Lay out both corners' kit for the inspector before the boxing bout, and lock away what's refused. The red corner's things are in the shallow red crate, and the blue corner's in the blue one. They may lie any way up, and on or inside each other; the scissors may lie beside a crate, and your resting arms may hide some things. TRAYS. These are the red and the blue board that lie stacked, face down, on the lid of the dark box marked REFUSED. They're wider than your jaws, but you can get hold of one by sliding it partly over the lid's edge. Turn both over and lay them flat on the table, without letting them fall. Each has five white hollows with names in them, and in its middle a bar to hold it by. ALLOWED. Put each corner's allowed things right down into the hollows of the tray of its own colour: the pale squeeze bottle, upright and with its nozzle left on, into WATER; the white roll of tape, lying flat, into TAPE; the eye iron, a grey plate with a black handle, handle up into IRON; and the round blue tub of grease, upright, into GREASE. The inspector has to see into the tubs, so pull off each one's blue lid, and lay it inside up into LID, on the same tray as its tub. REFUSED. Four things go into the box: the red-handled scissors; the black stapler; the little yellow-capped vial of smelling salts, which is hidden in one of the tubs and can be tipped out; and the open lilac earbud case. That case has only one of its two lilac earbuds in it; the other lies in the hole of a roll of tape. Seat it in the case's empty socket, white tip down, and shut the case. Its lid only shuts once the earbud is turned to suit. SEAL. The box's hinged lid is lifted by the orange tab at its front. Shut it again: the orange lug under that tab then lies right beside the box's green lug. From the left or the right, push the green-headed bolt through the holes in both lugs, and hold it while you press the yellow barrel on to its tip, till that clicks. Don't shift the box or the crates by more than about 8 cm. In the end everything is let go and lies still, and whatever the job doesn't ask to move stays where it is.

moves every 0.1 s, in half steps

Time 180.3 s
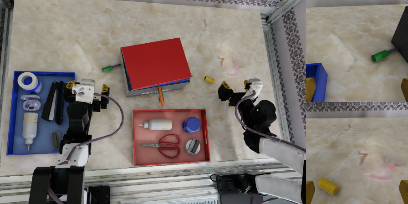C573 R616696319492534594600502508093 L478701312508539592600499491093

R498488502494498502500 L500498500502506504500
R496478502486494503500 L498494500506512510500
R473454511478490505467 L502490500509522516500
R449426524476486507467 L506486500513530521500
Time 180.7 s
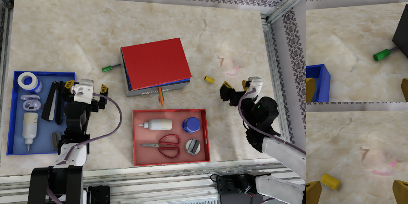C573 R615693320490541591599503510070 L477701312510538592599503488093

R447434522474486507482 L512486501515530521500
R433460513466486508500 L518484501517532521460
R430480505460486508500 L520482501519532521460
R421476510462488508500 L520480501519532523460
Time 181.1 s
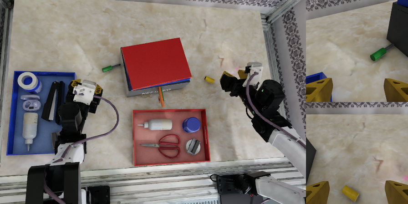C573 R605683325482550585598506517061 L478700312518535592596513476050

R417476516464488508500 L520478501521532523471
R417488516462490508500 L522480499521532523480
R419494514460492508500 L520480501523532523494
R446498504470496507500 L518482501519526517500
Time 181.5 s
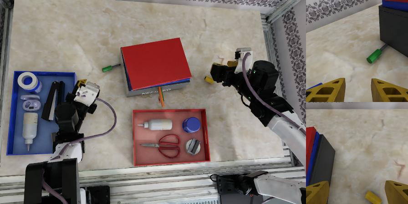C573 R592678330476561575597512522061 L479699312526532591591524465026

R444496503472496507500 L518482501519526517500
R438494507470494507500 L520478501521526519500
R417486520470492507500 L520478501523528521500
R407486520468490509500 L520478503527528523500
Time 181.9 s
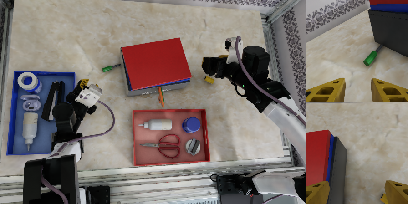C573 R582675333472569567596516524061 L481698312533529590584533458026

R409494512464490508500 L522476503527530523500
R414502508462490508500 L522474505529530523500
R416514502456488508500 L524470507533532526500
R414526496450486508500 L526468509537534528500
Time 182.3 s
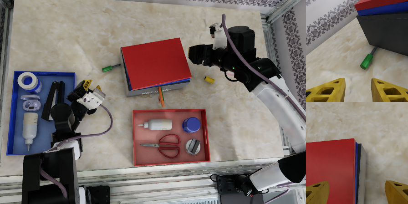C573 R568673339466576555594523527061 L484698311542525587575545451026

R437528487458490506500 L522468509531528523500
R457538474462490504500 L524462511535530524500
R473540467462492504500 L526462511539532528500
R479540477474494505500 L528466511543534530500
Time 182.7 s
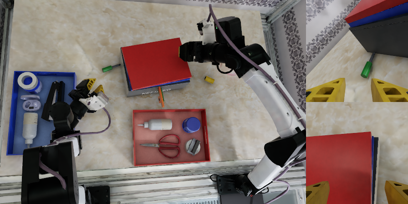C573 R561678339462583541592529527061 L487696312550520584562559449026

R485544485482496505500 L528470509545534532500
R491538484486498503500 L528470507545534532500
R493530488488498501500 L528468507547534532500
R492520494492500502500 L528468507549534532500
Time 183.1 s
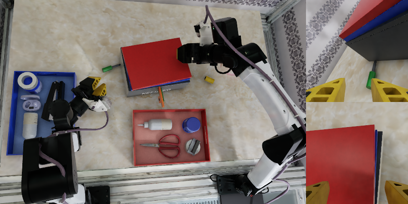C573 R561680337461584537591530527061 L490694313559515580548573451026

R492518494492500502500 L528474505549534532500
R492518494492500502500 L530478503549534530500
R492518494492500502500 L532478503549534530500
R494516494494500502500 L524482501537526522500
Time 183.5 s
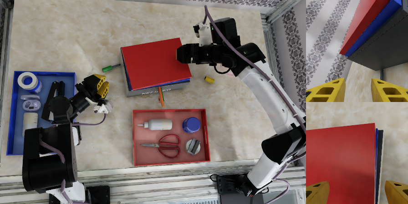C573 R560682337461585536591531527061 L494692314569508572528589463026

R494510496 L522482501537524522500
R496504496 L522486501539526524500
R496502496 L518490501531520519500
R498502496 L518492501533522520500
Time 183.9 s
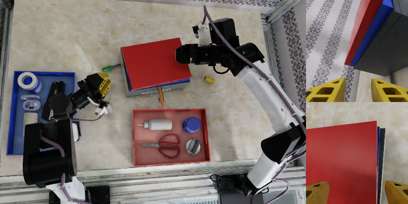C573 R560682337460585535591532526061 L496691314575505566516595475026

L520494501535524522500
L520496505541526522500
L520496503543526524500
L518498499537522520500
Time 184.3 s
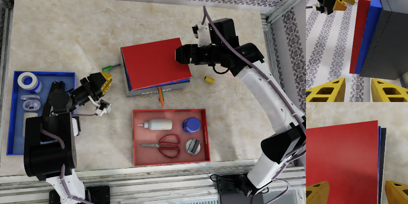C573 R559682337460585535591532526061 L498691315581502559505599491026

L514496497529520515500
L510498498520514511500
L508500498512510507500
L506502498506506504500
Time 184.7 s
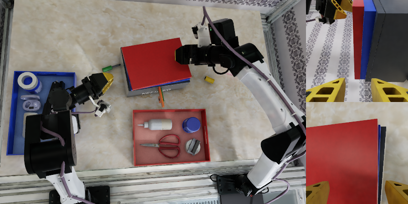C573 R559683337460585534591532526061 L499690315584501555499600500026

L504502500504506502500
L504502500
L504504502
L502504500
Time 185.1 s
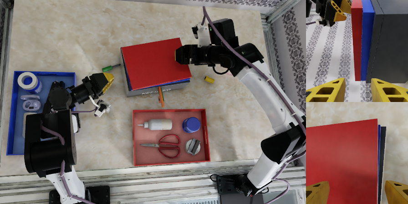C573 R559683337460585534591532526061 L499690315585501553499600501026

hold
hold
hold
hold
R502508500 L510498506
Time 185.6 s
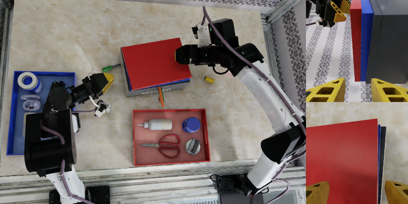C573 R560683336460585534591532526061 L499690315585501552498600502026

R502518498 L519498513
R502524500500502502500 L533496522
R498516506506504504500 L541500526
R495498514510504506500 L533504530494496498500
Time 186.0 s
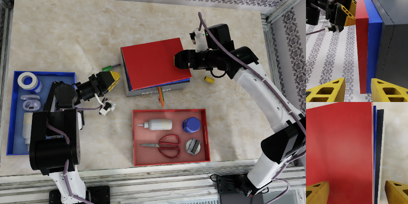C573 R560690334462587531592532524061 L505688316588499548498600506026

R493486516510502506500 L523508529490492498500
R497482512508502504500 L507512524488490497500
R498482510508502502500 L499514520486490497500
R494478508508502502500 L493514516486490499500
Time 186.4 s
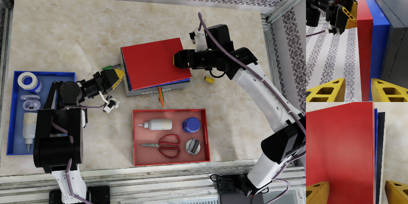C573 R560690335461586532591532524061 L508688318588499548498600506026

R490474506508502502500 L493514514488490499500
R476476503506502502500 L493514514488490499500
R466476500508502502500 L493510514490490498500
R462476500508502502500 L496508510492492498500
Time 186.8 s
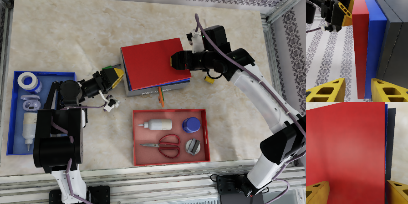C573 R557690333461586531591533525061 L507689319587500550498600503026

R464474504508502502500 L498504506494496500500
R466474506508502502500
R468474509508502502500
R469478511508502502500 L502496498
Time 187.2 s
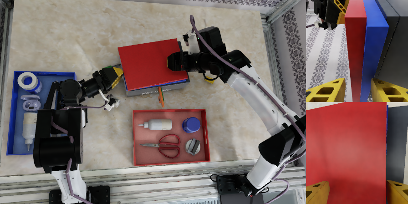C573 R554689332462586533592532524061 L507690320585502552499600499026

R468478509506500504500 L502494498
R462480506506500504500 L502492498
R458480504506498506500 L502492496
R458480502506496506500 L502492496
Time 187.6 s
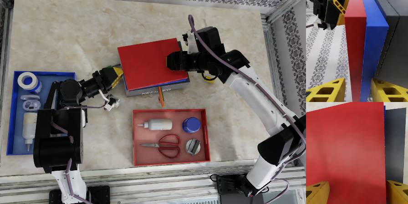C573 R554689333464587534593530522061 L507690320585502552499600499026

R460480502504494508500 L502494496
R460480502504494508500 L502494496
R460480502504494510500 L502494498
R460480502504494510500 L502494498
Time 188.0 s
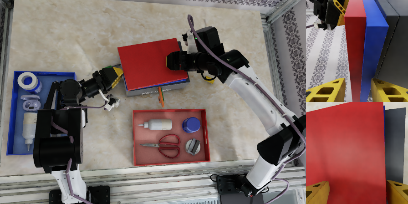C573 R554689333465587534593529521061 L507690320585502552499600499026

R458478502506494510500 L502494498
R460480500504494510500 L502494498
R464484494502492508500 L504494498
R468490493502492508500 L506494498
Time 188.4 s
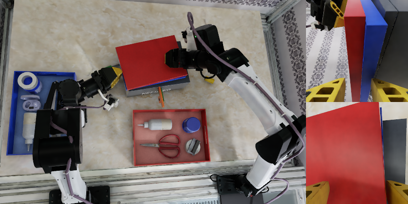C573 R552687335465586537593529522061 L506690320585502553498600499026

R474496489500492508500 L508492496
R477500485498492506500 L508492496
R475498485498492506500 L508492496
R475500485498492506500 L508494496
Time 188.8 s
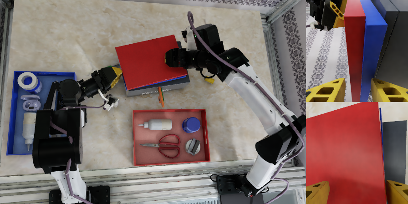C573 R552687335464586537593529522061 L506690320585502553498600499026

R477498487498492506500 L508494496
R477500487498492506500 L508494496
R475500487498492506500 L508494496
R477498487498492506500 L508494496
R475498485498492508500 L508494496
R475500487498492508500 L508494496
R475486485498492506500 L508494496
R477472485498492506500 L508494496
R486472495498492506500 L508494496
R498480500498490506500 L508494496
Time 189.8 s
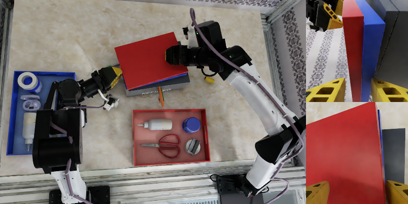C573 R552683336464585539593530522061 L506690320585502553498600499026

R508498500494488504500 L508494496
R516512499490488502500 L506494498
R520516499490488502500 L506494498
R520516495490490500500 L504494498
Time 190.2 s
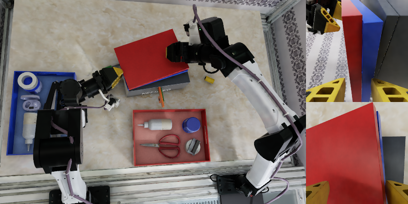C573 R552681338461583538591532525061 L507690320585502552498600499026

R522514497492492500500 L500494500
R524514499492492498500 L498494500
R528514503492492498500 L498494500
R532514505492492498500 L498496500
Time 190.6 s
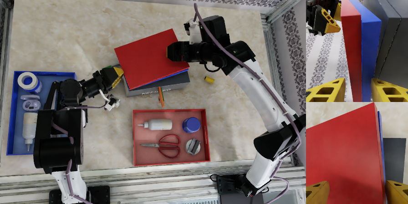C573 R552681339459583537590533528061 L507690320586502552498600499026

R534514504492494496500 L498496500
R532514499492496496500
R532514499494498494500
R532514499494500494500
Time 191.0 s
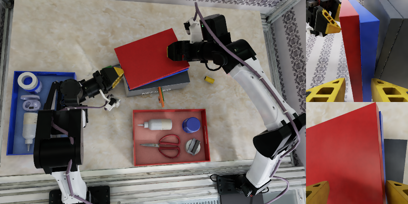C573 R552681339457583535590533529061 L507690320586502552498600500026

R532514499494500494500
R532514499494500494500
R530514501494502494500
R528512505496502494500 L496502500
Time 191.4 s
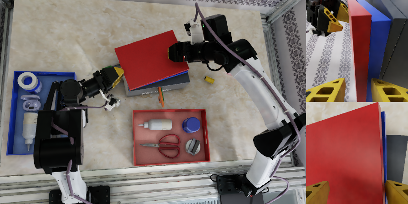C573 R552681337456584532589535531061 L508689319586501551498600502026

R524510507500504494500 L496506500
R522508509500506494500 L494510502
R522508511502506494500 L494510502
R520508509500506494500 L494510502
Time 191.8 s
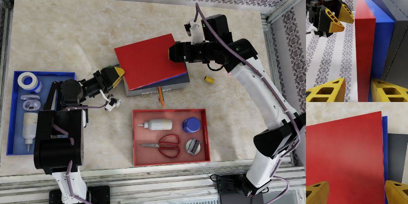C573 R553681337456584531588535531061 L508688319586500551498600502026

R516508507500506494500 L494510502
R510508504500504494500 L494510502
R506506502 L496510502
R504504500 L498510502
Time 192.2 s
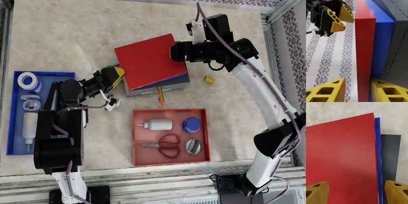C573 R555682338458585533590533530061 L508688319586500551498600502026

L498510502
L498510502
L498508500
L498508502
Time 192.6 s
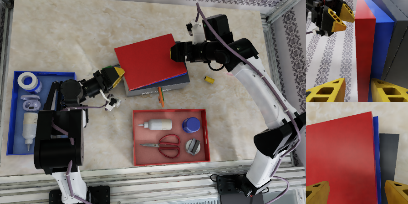C573 R555682338459585532590532529061 L508688319586500551498600502026

L498508502
L498508500
L498506500
L500506500
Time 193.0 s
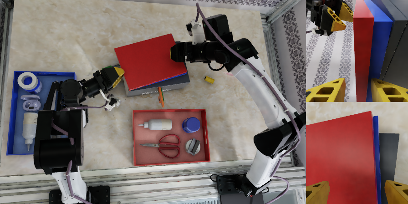C573 R555682338459585532590532529061 L508689319586501551498600501026

L500504500
L500504500
R496508504506500504500 L500502502500492498500
R494518508512498505500 L498500504500486498500
R493526512518498507500 L498500504502482500500
R491510518524498509500 L494498504504478500500
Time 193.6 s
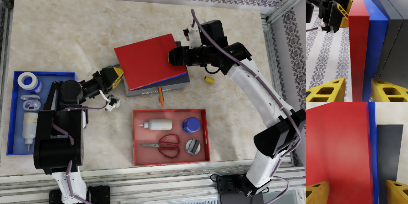C573 R555690338459585532590533529061 L507690319584502554499600498026

R489478522528498511500 L496492504506482500500
R493476516520498507500 L500484504510486500500
R498478510514498503500 L504480504512490501500
R498478504510498502500 L504478502512494501500
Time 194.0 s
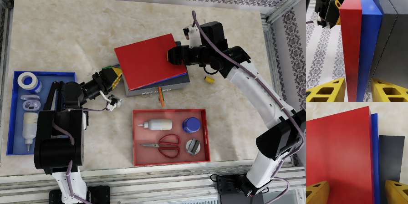C573 R554690340456582536589533531061 L506691320581503558499600496026

R490474500510498502500 L504478500512494501500
R484472495510498502500 L504478498512494501500
R476472493508498502500 L504480498510496500500
R470474489508498502500 L502482500510498500500
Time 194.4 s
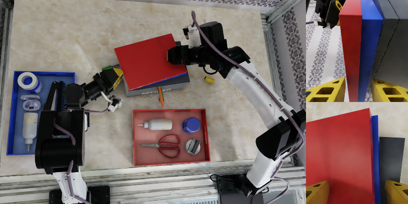C573 R553690340457582537589533532061 L507691320580502559499600499026

R468474489508498502500 L500482502508498500500
R472474491506500504500 L500486500
R474474491506500504500 L500490500
R470474489504500504500 L500494498
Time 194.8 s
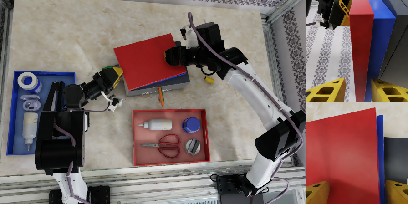C573 R552690339458582539589531532061 L507689320580500560499600502026

R465474486504500506500
R463474484504498506500
R463474484504498506500
R465474484504496506500
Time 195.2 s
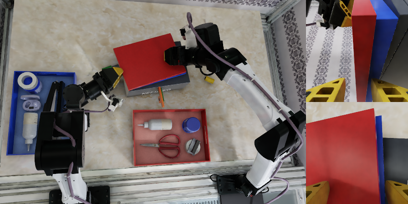C573 R552690340459582540590530531061 L507689320580500560499600502026

R465474484504496506500
R465476482504494508500
R465474482504494508500
R465476482502494508500
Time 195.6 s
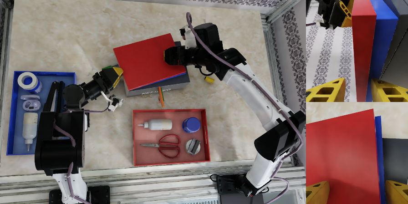C573 R551690340460582541591529530061 L507689320580500560499600502026

R465476482502494508500
R467476482502494508500
R471478485502492508500
R473478487502492510500 L506500498
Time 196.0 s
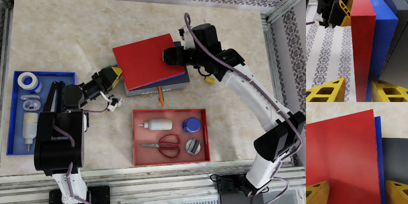C573 R551689339461582541591528529061 L506689320579500561499600502026

R475478487500492510500 L508500498
R477480487500492510500 L508500500
R476480489500492508500 L506500500
R476480489502492508500 L506500500
R476480489500492508500 L508500500
R478480489500492510500 L508500498
R478480489500492510500 L508500498
R478480489500492508500 L508500498
R478480489500492510500 L508500498
R478480489500492508500 L510500498
R478480489502492508500 L510500498
R478480489502492510500 L508500498
R478468489500492510500 L508500498
R478456489500492508500 L510500498
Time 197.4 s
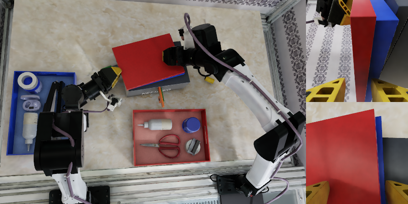C573 R550689339461582541591528530061 L505689320579500562499600502026

R488454493500492508500 L510500498
R496456500502494510500 L510500498
R502468500502494508500 L510500498
R506474502500494508500 L510500498
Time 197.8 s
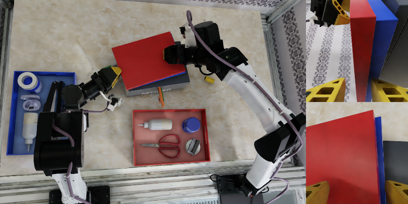C573 R550686339461582542591529530061 L505689321578500562499600502026

R508476502500494508500 L510500498
R514478505498494508500 L510500498
R518476509500494508500 L508498498
R522476511500494508500 L506498498
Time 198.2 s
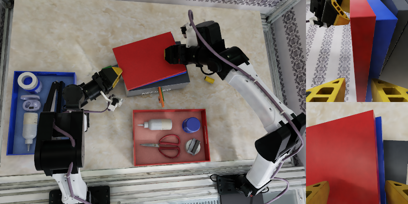C573 R551686339460582541591530530061 L506689320579500561499600501026

R520476511500496506500
R518476509502496506500
R518478509
R516480509
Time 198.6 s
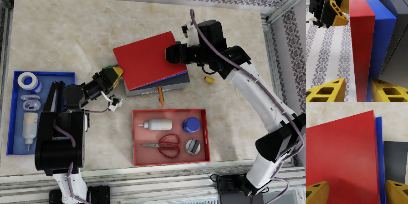C573 R551685339458581541590530531061 L506689320579500561499600501026

R518482509
R518482509
R516484509
R516488509
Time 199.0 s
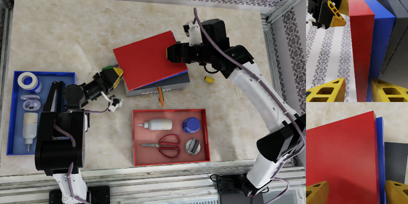C573 R552683340455580539588533533061 L507689320580500560499600501026

R514494509 L496498504
R514498507 L496498504
R514502507500504496500 L496498506
R514504507500504496500 L496498506
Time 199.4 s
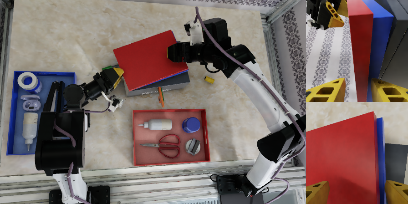C573 R552682340454580539588534534061 L507689320580500560499600501026

R512504507500504496500 L494500504
R510504506500504496500 L494502504
R510504506500504496500 L494502502
R510504506500504496500 L494502502
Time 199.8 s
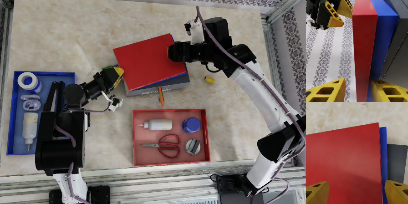C573 R552681340454579539588534534061 L507689320580500560499600502026

R510508506500504496500 L494502502
R510512504500504496500 L494502502
R510512504500504496500 L494502502
R508522504 L496504500
R508534502500502496500 L498506496498494500500
R506544502498500496500 L498504496
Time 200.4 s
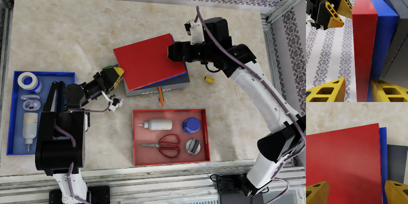C573 R552682340454580539588534534061 L507689320580500560499600502026

R506550502498498496500 L498506496
R502536504 L498506496
R502532504 L498506496
R502530504 L498506496
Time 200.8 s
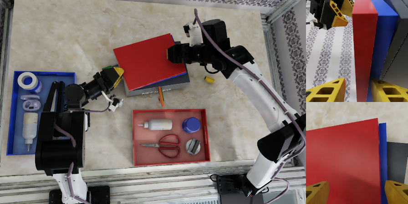C573 R552684339454580539588533535061 L507689320580500560499600502026

R502528504 L498506496
R496526500 L500502496
R488524495
R482522493 L500496500
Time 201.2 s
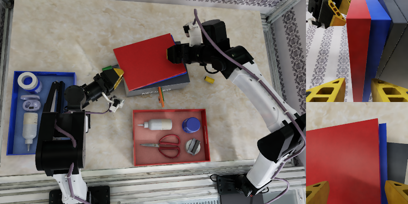C573 R552684339454580539587533535061 L507690319579501561499600500026

R478520493
R474520491
R478520493
R482520495
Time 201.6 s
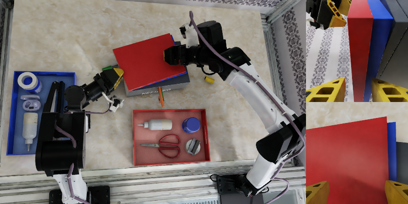C573 R549684338454580539587532537061 L507689320579501562499600500026

R482520495
R478520495
R480520495
R486520499
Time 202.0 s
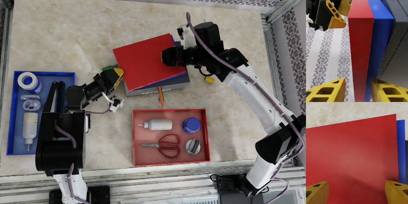C573 R547684337454580539587532537061 L507689320579500562499600501026

R490520502
R494520504
R494520504
R494520504
